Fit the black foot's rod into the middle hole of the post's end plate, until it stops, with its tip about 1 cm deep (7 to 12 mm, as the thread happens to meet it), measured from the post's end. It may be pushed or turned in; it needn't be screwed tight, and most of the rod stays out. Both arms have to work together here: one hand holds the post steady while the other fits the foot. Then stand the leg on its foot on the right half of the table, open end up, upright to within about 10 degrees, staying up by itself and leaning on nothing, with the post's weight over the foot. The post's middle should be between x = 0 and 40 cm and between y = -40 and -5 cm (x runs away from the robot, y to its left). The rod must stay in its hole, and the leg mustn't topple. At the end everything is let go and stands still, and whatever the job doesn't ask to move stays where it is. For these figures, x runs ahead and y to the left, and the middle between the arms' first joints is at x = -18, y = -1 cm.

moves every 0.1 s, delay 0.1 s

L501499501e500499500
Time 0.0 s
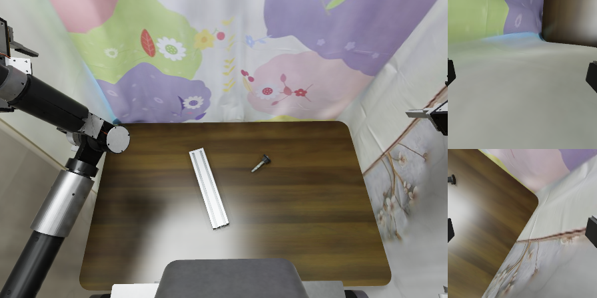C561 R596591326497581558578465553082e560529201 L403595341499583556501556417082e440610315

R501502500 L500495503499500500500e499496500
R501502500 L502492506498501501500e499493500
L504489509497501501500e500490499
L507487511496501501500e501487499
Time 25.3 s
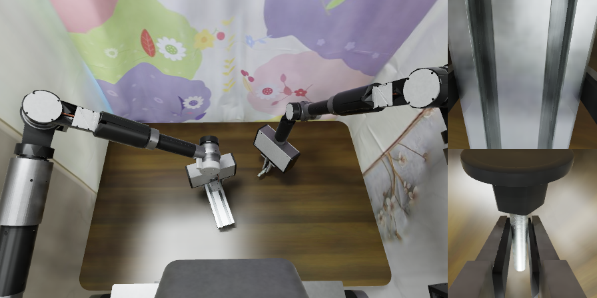C561 R540715342488598483564495423009e577568311 L489716328499600499405499468059e418590317

R529476471495506502492e498470479
R528474473496507504492e498469477
R527472477498508504492e498470476
R525472482500510504492e499472475
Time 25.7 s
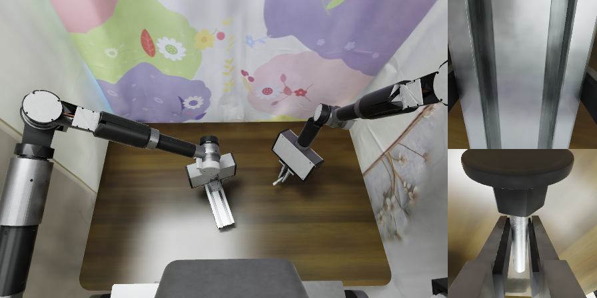C561 R551704330481596477557492418009e576556303 L489716328499600499405499468059e418590317

R522473486501511505492e499475476
R519475490502510505492e499478478
R516480495503509504492e499483481
R511485498503507503492e499488486
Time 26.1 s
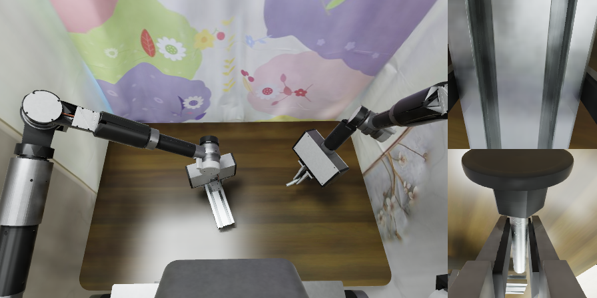C561 R560693324471594482545497411009e576546294 L489716328499600499405499468059e418590317

R507491498502504502492e500492491
R503496500e500497496
hold
hold
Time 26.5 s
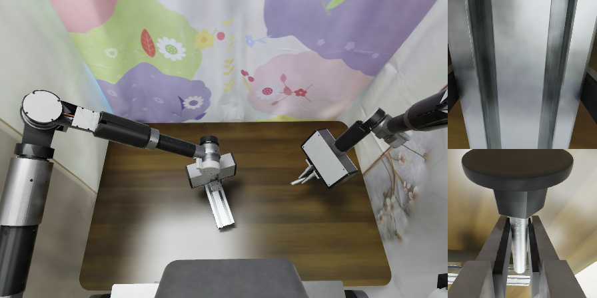C561 R563690323468594486540500408009e576543290 L489716328499600499405499468059e418589317

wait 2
L504497503503502498490e502493498
L513490508509507495490e508478492
L520482510514512493490e517463484
L522477505515516493490e522454477
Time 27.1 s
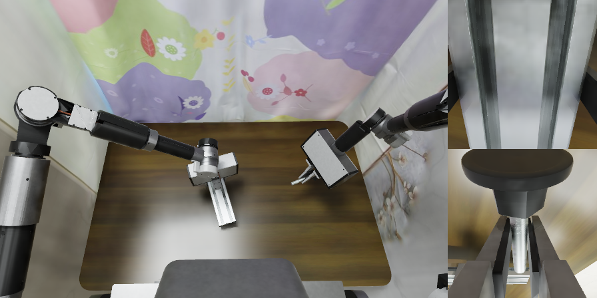C561 R563690324468594486540500408009e576543290 L493713331505600508403507475059e420583314

L518478496513517494490e522455474
L512483491509515495490e519462475
L505490493505510498490e512476483
L500496498502503500490e505491493
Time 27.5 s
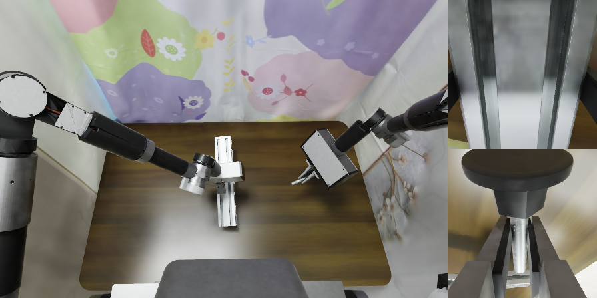C561 R563690324468594486540500408009e576543290 L501705329518596521402518500059e428567305

hold
hold
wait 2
L501500501500501499490e500499499
L504500503501502497490e500499499
